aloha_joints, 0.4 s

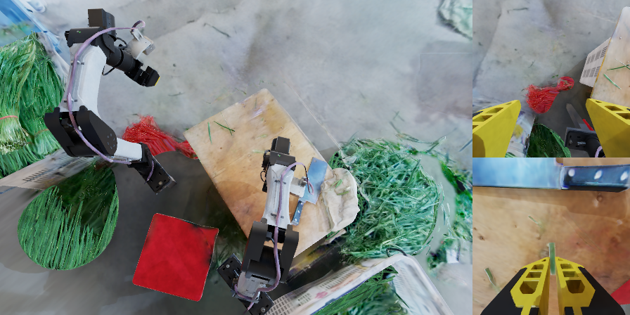R joints 34 114 83 -62 10 95, 310 -103 42, 5 -18 -98, -87 -49 4, 7. L joints 52 79 76 -69 17 40, 213 478 199, 41 6 -91, 17 -99 1, 93. Camera 105 -113 898, 19 21 -96, 75 -66 0
[0.914, 1.371, 1.318, -1.202, 0.295, 0.692, 0.99, 0.602, 1.997, 1.452, -1.087, 0.180, 1.655, 0.07]

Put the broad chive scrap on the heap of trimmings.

[0.914, 1.371, 1.318, -1.202, 0.295, 0.692, 1.00, 0.509, 1.943, 1.547, -1.165, 0.250, 1.475, 0.00]
